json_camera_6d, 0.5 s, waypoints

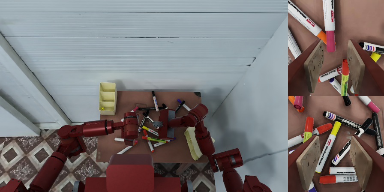R 62 160 1220, -47 20 86, 9 -96 27, 30. L -58 212 1230, 0 45 89, 19 -88 44, 23. Camera 1282, 1 -44 -90
{"right": {"position": [0.062, 0.160, 1.220], "rotation": [-0.877, -0.201, -0.436, 0.086, -0.959, 0.270], "gripper": 0.030}, "left": {"position": [-0.058, 0.212, 1.230], "rotation": [-0.981, -0.175, 0.085, 0.195, -0.876, 0.441], "gripper": 0.023}}

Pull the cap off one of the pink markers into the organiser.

{"right": {"position": [0.062, 0.160, 1.219], "rotation": [-0.877, -0.201, -0.436, 0.085, -0.959, 0.270], "gripper": 0.031}, "left": {"position": [-0.053, 0.218, 1.229], "rotation": [-0.995, -0.097, 0.037, 0.104, -0.891, 0.443], "gripper": 0.024}}
